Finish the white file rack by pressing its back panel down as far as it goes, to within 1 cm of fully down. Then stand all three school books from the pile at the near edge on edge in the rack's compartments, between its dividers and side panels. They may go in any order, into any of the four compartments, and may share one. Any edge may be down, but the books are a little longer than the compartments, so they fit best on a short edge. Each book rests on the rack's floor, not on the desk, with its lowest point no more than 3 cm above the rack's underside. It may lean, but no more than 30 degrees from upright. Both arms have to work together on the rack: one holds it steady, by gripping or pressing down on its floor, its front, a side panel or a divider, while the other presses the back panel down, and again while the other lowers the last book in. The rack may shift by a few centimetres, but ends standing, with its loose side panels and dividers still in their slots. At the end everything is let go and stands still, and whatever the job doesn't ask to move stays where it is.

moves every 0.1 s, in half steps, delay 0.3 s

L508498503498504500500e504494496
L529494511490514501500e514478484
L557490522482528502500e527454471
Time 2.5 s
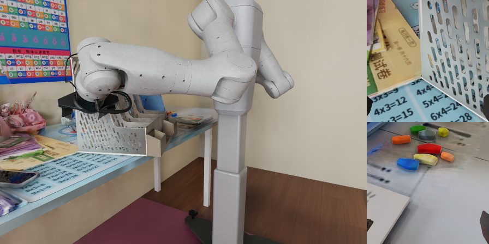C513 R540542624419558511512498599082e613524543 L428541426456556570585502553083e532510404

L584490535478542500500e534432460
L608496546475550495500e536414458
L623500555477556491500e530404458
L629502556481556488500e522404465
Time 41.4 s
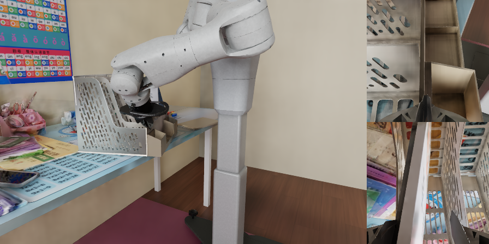C513 R467524519438578502486491401039e527416572 L472557455510573568599500485004e537482392

R498376498496500486513
R492422499497502494508
R490472499
hold
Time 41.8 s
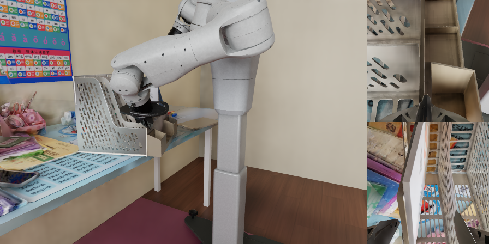C513 R473502519448585500487492401048e542410579 L472557455510573568599500485004e537482392

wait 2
R498500502500498500500e500502504
R492500501492498501500e502512518
R482500500480496500500e504524538
R476502501472494499500e506540556
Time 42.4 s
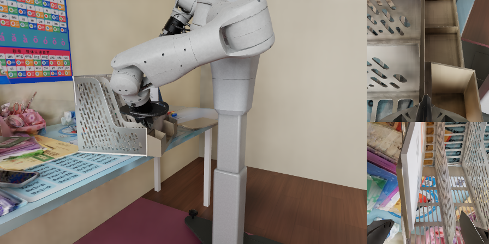C513 R472495519448585500486491401053e546409582 L472557455510573568599500485004e537482392

R471504507464496500500e510554569
R470508515458496501500e517570579
R473518527454496499500e527584583
R480530538449498498500e537596582
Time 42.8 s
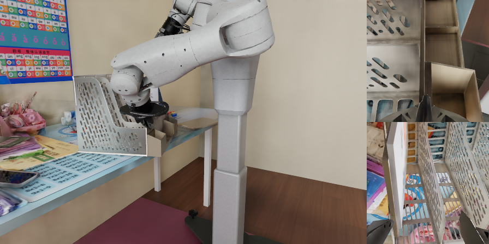C513 R468495518448584484490476403053e547415590 L472557455510573568599500485004e537482392

R494542553449502496500e553604577
R511556561449504494500e568610569
R528570567447506492500e583612555
R550586569447510490500e595610540
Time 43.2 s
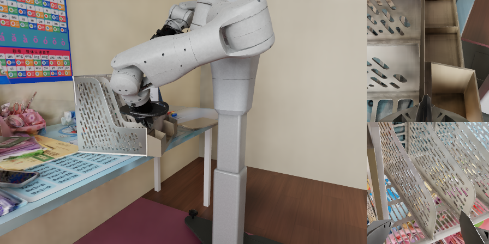C513 R463498524448573456494445417053e554432606 L472557455510573568599500485004e537482392

R572594566450512487500e607600522
R597598558452512483500e615588505
R614594548452514481500e619572489
R627588536454516481500e620554474
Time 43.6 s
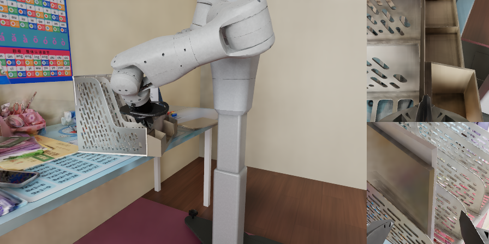C513 R469512537448554434488418443053e572453616 L472557455510573568599500485004e537482392

R634576525458516481500e615534463
R635564515459518478500e606518456
R629548506463518478500e593504453
R621536499468516479500e581492453
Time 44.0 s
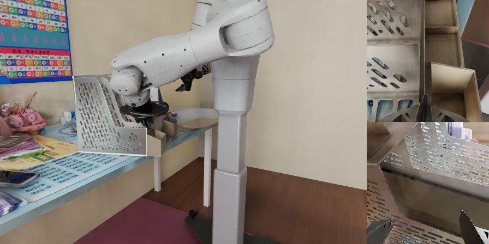C513 R493529546446535423475407475053e595467613 L472557455510573568599500485004e537482392

R604522494472514485500e567488454
R584512495478514486500e550486462
R562506495483510490500e535486472
R536502496489504495500e520492484
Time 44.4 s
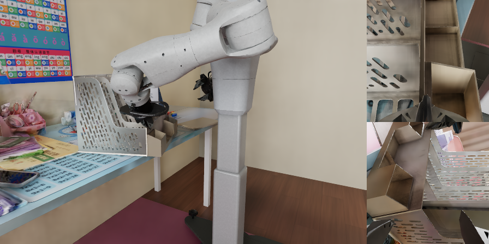C513 R518538548441523422461408502053e613468604 L472557455510573568599500485004e537482392

R514502498e507498493
hold
hold
hold
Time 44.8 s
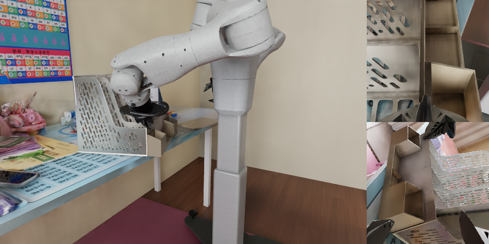C513 R529539547438519424456411514053e620466599 L472557455510573568599500485004e537482392

hold
R502506516504506500500e509498493
R505528562512520503500e526500477
R517554617525536507500e543508455
R541570654533548510500e557518433
R570576661536554514500e563532416
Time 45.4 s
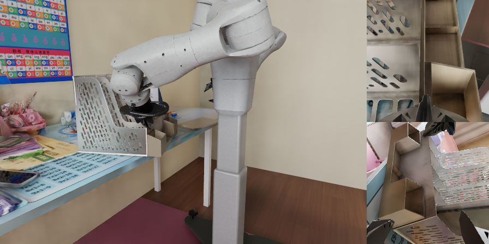C513 R529540550435520426457411513053e622466597 L472557455510573568599500485004e537482392

R596580634534552514500e558552403
R608582586528548515500e548568394
R602580531520540516500e532580394
R582578479510528517500e515584402
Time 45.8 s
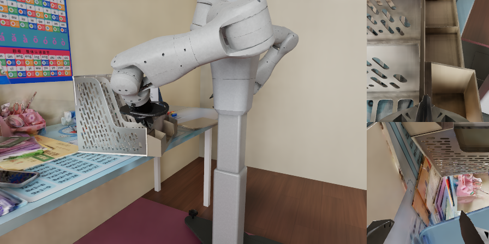C513 R540554579413527458469405504053e633471583 L472557455510573568599500485004e537482392

R552568446504520518500e499580416
R527554439502512514500e493564436
R511532454499506508500e492538463
R502512484e496514486
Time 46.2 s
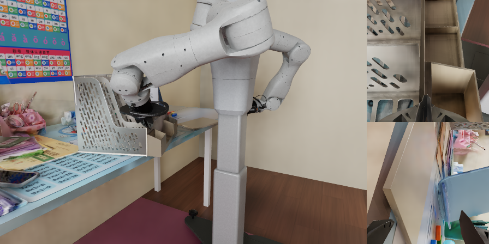C513 R559569582403519483481402497053e639485563 L472557455510573568599500485004e537482392

hold
hold
hold
hold
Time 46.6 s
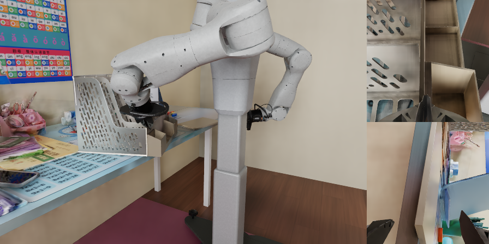C513 R562575574402514487486401498053e638493555 L472557455510573568599500485004e537482392

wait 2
R478506498498500504500e492518499
R425516492498500516500e471558495
R378518488497500525500e453586495
R388510488498500522500e456572499
R447502496499500510500e478532500
R490502499
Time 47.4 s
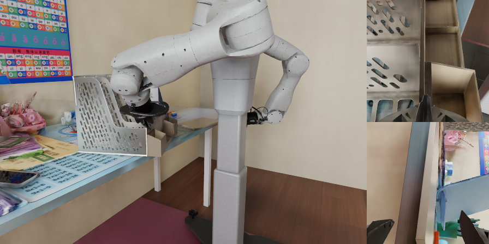C513 R553577573401507487493400499053e635499555 L472557455510573568599500485004e537482392

hold
hold
hold
R502502500500500498460
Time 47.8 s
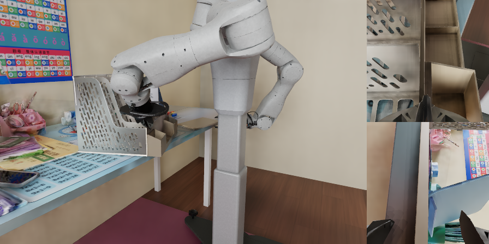C513 R542577572401499487501400500053e630507555 L472557455510573568599500485004e537482392

R500502500500500500460
R500500500500500500462
R500500500500500500480
hold
hold
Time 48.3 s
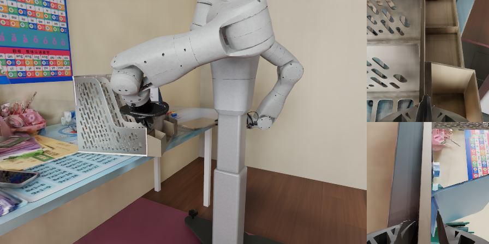C513 R542578572401500488500400500013e630507555 L472557455510573568599500485004e537482392

hold
R502454514
R505408526
R504428518
R502476502
hold
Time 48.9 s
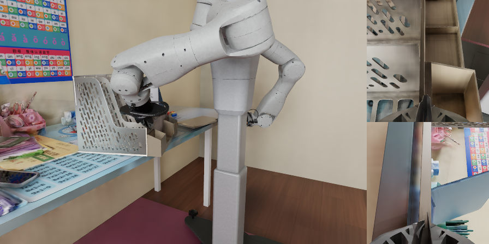C513 R543572574401501488499400500005e632504555 L472557455510573568599500485004e537482392

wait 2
R478460486499486494496
R459422472500472486496
R450398467502466486496
R452402465502466484496
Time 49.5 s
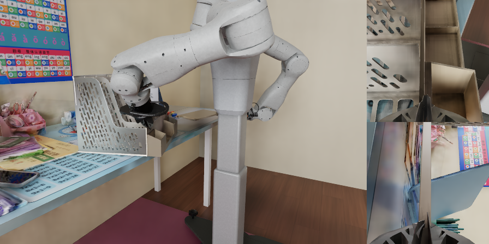C513 R542566575401502486498400500005e636496556 L472557455510573568599500485004e537482392

R452404465502466486496
R452404465503466488496
R452408467505466487496
R454408467505466487496
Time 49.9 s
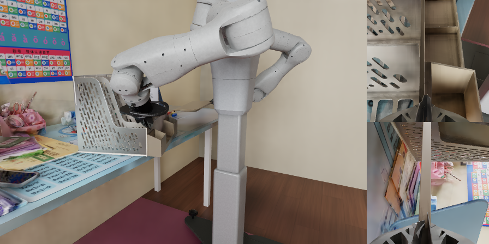C513 R533548569408514464486401498005e640482564 L472557455510573568599500485004e537482392

R454410467505464489496e472452578
R454412465507464491496e460450591
R457418461507462491496
R458418463509462493496
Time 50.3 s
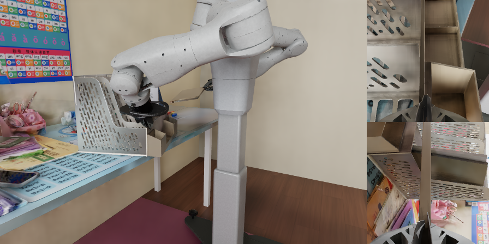C513 R523530563421524444476403492005e637474574 L472557455510573568599500485004e537482392

R454418463512464497496
R453418461514464498496
R453418457518466502496
R449420455523468505496
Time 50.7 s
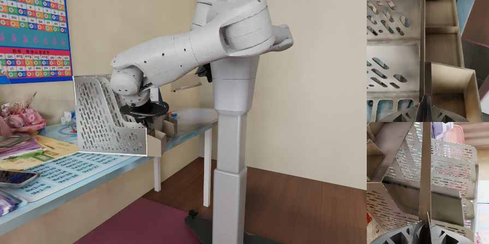C513 R514512555440532427473406481005e627467591 L472557455510573568599500485004e537482392

R446422452527476509496
R444422450529480511496
R450426445532486513496
R448428446534490514496
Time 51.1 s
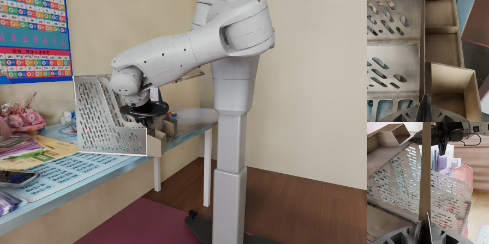C513 R504496546458542420479409463005e610466606 L472557455510573568599500485004e537482392

R454432445536494514496
R452432447536498516496
R454434449536500516496
R454434449536502514496
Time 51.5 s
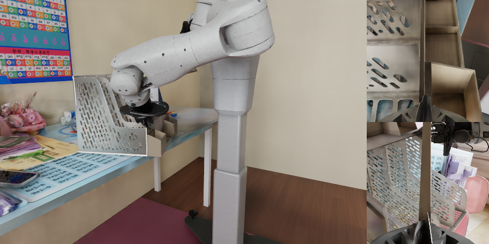C513 R494483534462558428489419442005e588461615 L472557455510573568599500485004e537482392

R454436449534504512496
R454436449534506512496
R454434449536506512496
R454434449535506510496
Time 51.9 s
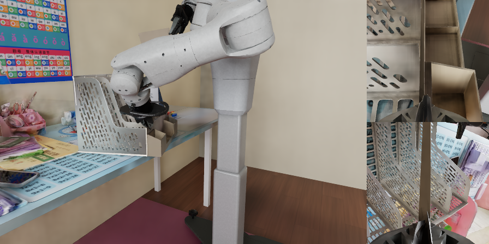C513 R484471524455571445495437423005e566447614 L472557455510573568599500485004e537482392

R454434449533508510496
R452434451533510510496
R454434451535510510496e476398380
R452434451535510508496e493402368
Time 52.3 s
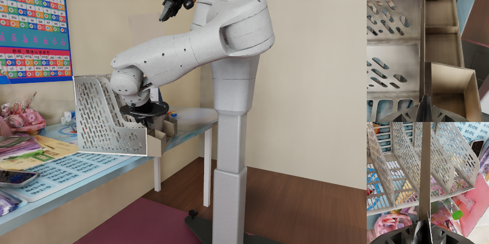C513 R475459513449579467495458409005e549427601 L472557455510573568599500485004e537482392

R451432455535510508496
R450432453533510508496
R471456471519506506496e508464411
R489480491504504504496e518480466
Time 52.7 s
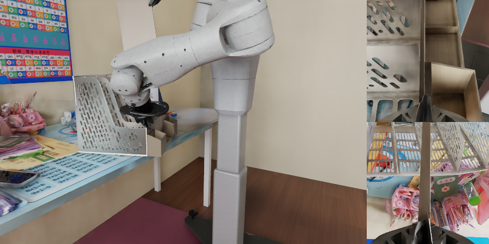C513 R466447503443582491491482402005e543409578 L472557455510573568599500485004e537482392

R495490507
R498496504
R498496502
R498496502
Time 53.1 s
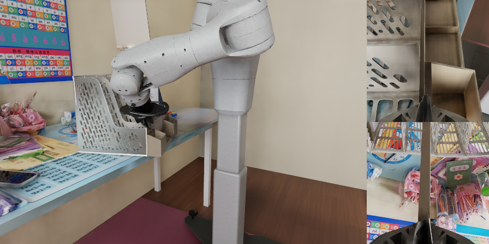C513 R462440498441581502488494401005e542402562 L472557455510573568599500485004e537482392

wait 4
R494514501e496502500
R480554500500506498496e482508498
R464612502499510494496e463518494
R456664505501512492496e447528490
R459696509503510494496e438536489
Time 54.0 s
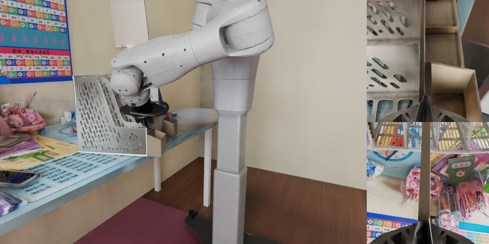C513 R460442498440580503486493401005e541403562 L472557455510573568599500485004e537482392

R473714507506506495496e434542485
R491720509504500498496e434548483
R511710505504492498496e440550485
R529688505504488498496e446550484
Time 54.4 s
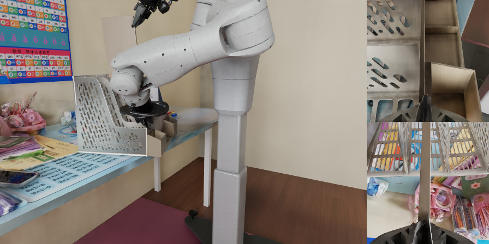C513 R450474499442581508478493403005e531408560 L472557455510573568599500485004e537482392

R538654498500486498496e456544485
R540616498498488498496e468534487
R530570497500492498496e479522492
R518530498e492510497
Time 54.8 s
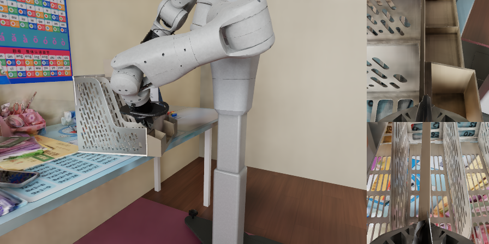C513 R451513500440580506483494402005e520417556 L472557455510573568599500485004e537482392

R506508497
R504502498
R504502498
R504502498
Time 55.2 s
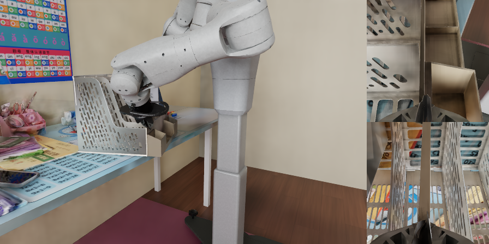C513 R456525499440580503487494401005e516421555 L472557455510573568599500485004e537482392

R502502498
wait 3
R502504498
R502508500
R500510500
R500510500
R500508500e489516509
R498506500e489518513
R500508500
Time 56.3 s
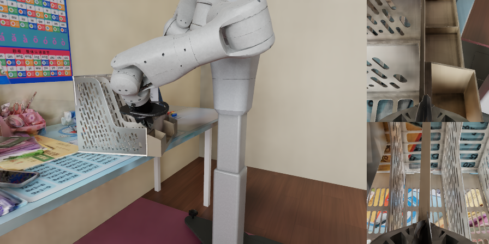C513 R456526499441580503487494401005e516422555 L472557455510573568599500485004e537482392

R498506500
R496506500
R498506500
R498508500e491516509
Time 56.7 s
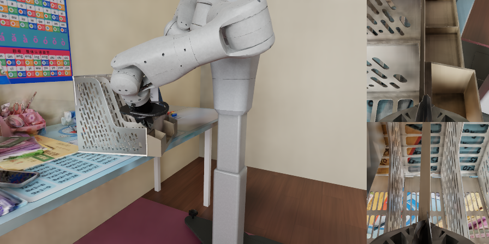C513 R456528499441580503488494401005e514425556 L472557455510573568599500485004e537482392

R498508500e489518511
R500510500
R500500500
R500500500
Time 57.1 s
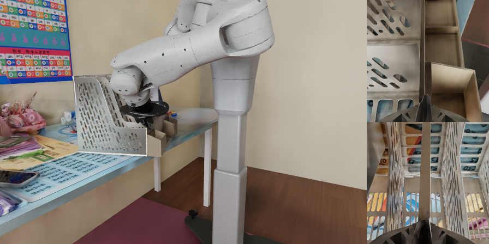C513 R456529499440580503488494401005e513426556 L472557455510573568599500485004e537482392

R500500500
hold
hold
hold
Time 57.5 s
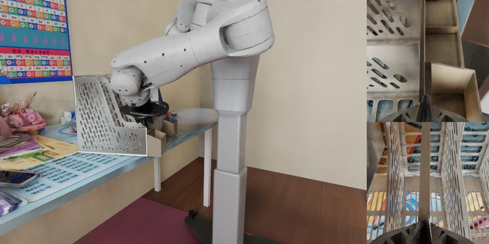C513 R455529499440580503487494401005e512427557 L472557455510573568599500485004e537482392

R502500500500500500529
R502500500500500502529
R502500502500500502521
hold
hold
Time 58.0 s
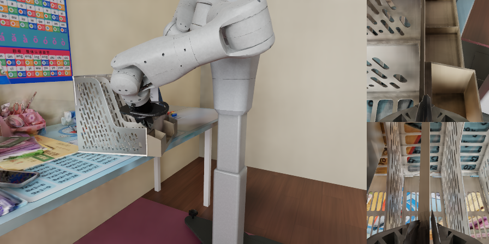C513 R455529499440580503487494401020e512427557 L472557455510573568599500485004e537482392

hold
hold
L500500500500500500534
L500500500500500500534
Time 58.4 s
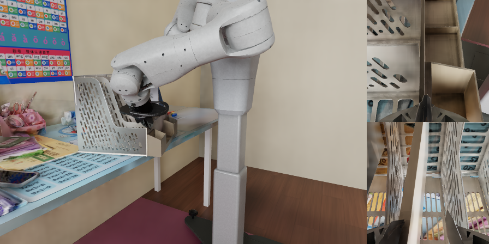C513 R456529499440580503487494401033e512427557 L472557455510573568599500485004e537482392

L498500500500500500524
L498500500500500500506
hold
hold
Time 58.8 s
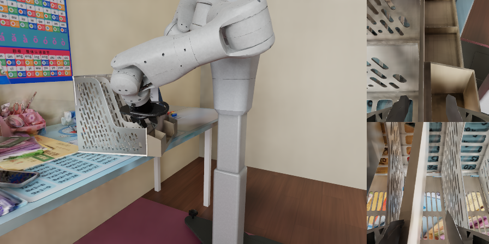C513 R456529499440580503487494401033e513427557 L472557455510573568599500485034e537482392

hold
R522466498 L499476488
R546434497 L495450476
R542410493497498492500 L492440469
R528406495496498486500 L494440468e521498504
R508396497496500484500 L494440468e517498504
